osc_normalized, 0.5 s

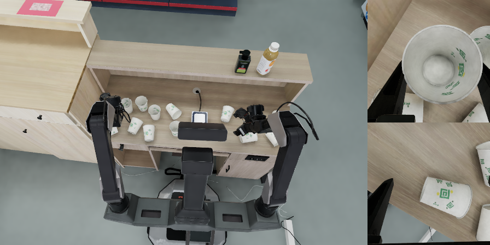R 373 -272 128, 44 13 -89, 58 -79 17, 106. L 467 448 131, 65 37 -66, 48 -88 -2, 67. Camera -142 45 1158, 46 0 -89, 2 -100 1

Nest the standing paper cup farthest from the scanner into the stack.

[0.000, 0.000, 0.000, 0.000, 0.000, 0.000, -1.00, -0.144, -0.351, 0.101, 0.005, 0.008, -0.129, -0.06]
